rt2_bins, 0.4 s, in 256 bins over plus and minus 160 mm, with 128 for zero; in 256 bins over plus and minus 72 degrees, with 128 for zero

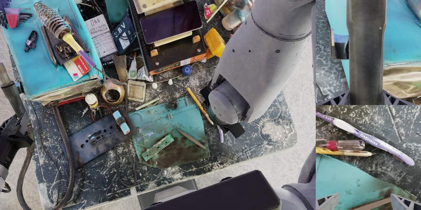R 199 -172 116, 0 0 -100, -95 -30 0, 39. L 364 311 130, 79 -38 -48, -26 -92 30, 24. Camera 104 21 908, 22 -7 -97, -32 -95 0

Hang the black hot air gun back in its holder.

0 128 128 128 128 128 128 133 139 127 112 136 135 139 255
